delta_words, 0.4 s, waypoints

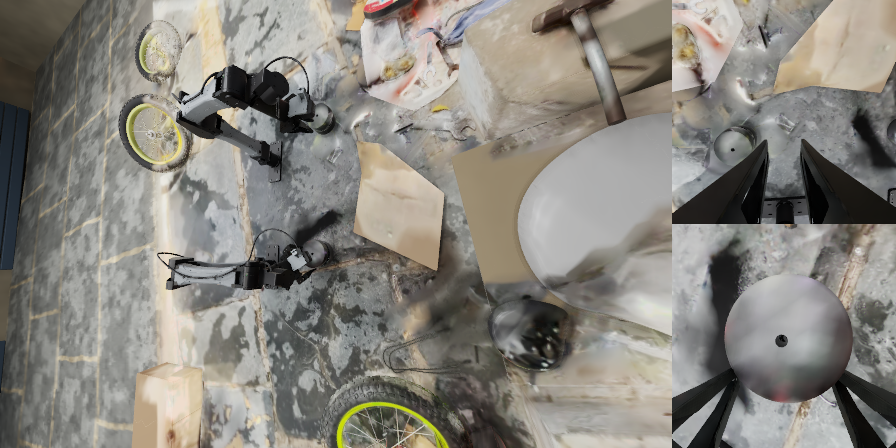R -506 779 -30, 29 91 30, 52 11 -85, 97. L -390 603 411, 34 94 -2, -5 0 -100, 35. Camera 842, -43 89 12, 90 44 0

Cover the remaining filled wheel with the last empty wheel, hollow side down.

R left 1 down 13 tipleft 1 close 41 L right 0 open 1
